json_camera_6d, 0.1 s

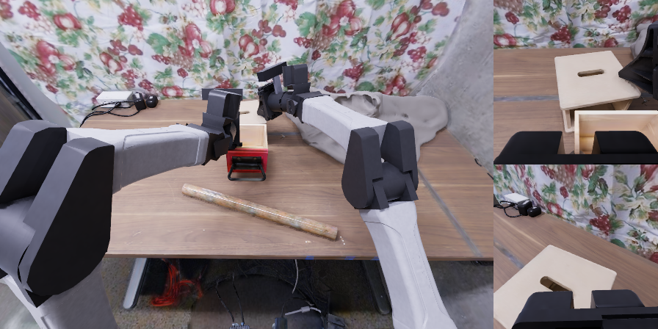R 44 -174 750, -58 -25 77, 76 -50 41, 0. L -53 -73 643, 2 -33 94, 100 1 -1, 3. Camera 545, -1 -69 -73
{"right": {"position": [0.044, -0.174, 0.750], "rotation": [-0.283, -0.831, -0.478, 0.762, -0.498, 0.414], "gripper": 0.000}, "left": {"position": [-0.053, -0.073, 0.643], "rotation": [0.007, -0.944, -0.331, 1.000, 0.011, -0.012], "gripper": 0.003}}

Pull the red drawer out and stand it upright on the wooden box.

{"right": {"position": [0.054, -0.188, 0.725], "rotation": [-0.236, -0.834, -0.498, 0.770, -0.473, 0.429], "gripper": 0.000}, "left": {"position": [-0.064, -0.098, 0.597], "rotation": [-0.014, -0.939, -0.345, 1.000, -0.018, 0.008], "gripper": 0.000}}
